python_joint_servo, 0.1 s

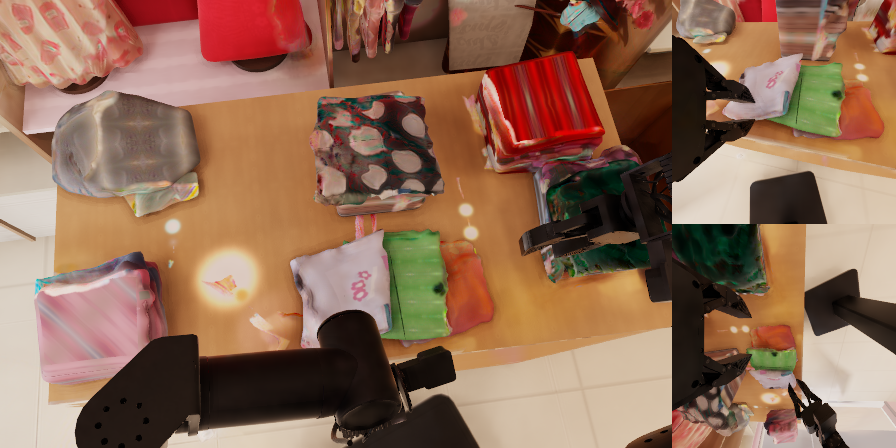R joints -18 -109 38 -106 29 -54 12, 302 -369 167, 17 45 -87, 33 81 49, 69. L joints 88 174 68 -115 103 69 53, 324 -39 50, 46 -10 -88, -87 18 -47, 32. Camera 232 10 1004, 29 -12 -95, -46 -89 -2
right.servo_j([-0.322, -1.907, 0.656, -1.854, 0.508, -0.937, 0.216])
right.gripper.move(0.069)
left.servo_j([1.540, 3.033, 1.186, -2.003, 1.801, 1.201, 0.927])
left.gripper.move(0.032)

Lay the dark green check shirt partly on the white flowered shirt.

right.servo_j([-0.326, -1.911, 0.660, -1.817, 0.535, -0.975, 0.177])
right.gripper.move(0.070)
left.servo_j([1.530, 3.030, 1.197, -2.017, 1.835, 1.207, 0.951])
left.gripper.move(0.040)
